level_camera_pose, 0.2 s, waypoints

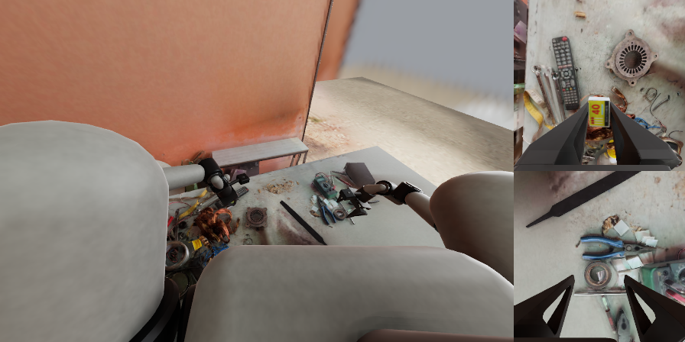R 406 629 372, -43 90 -7, -17 0 99, 79. L -106 580 378, 20 97 13, 56 0 -83, 31. Base. Camera 692, 0 72 70, 100 -1 0
R601657343457590493483500599079 L474645345520597513556500417031 B500500500

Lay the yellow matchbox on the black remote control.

R601657343456590493483500599079 L471647355518597513560500420030
